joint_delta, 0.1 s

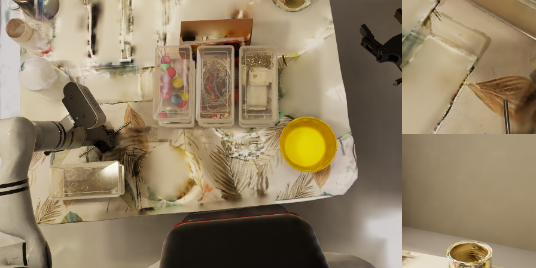R joints -10 120 -56 -105 -103 -61 118, 419 -321 212, 92 27 -29, 29 -96 1, 64. L joints -17 -107 78 85 140 94 -120, 320 269 10, 14 -24 -96, -89 -47 -1, 4. Camera 147 -17 866, 17 7 -98, -10 -99 -9

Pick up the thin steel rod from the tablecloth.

L499499502498501503498496
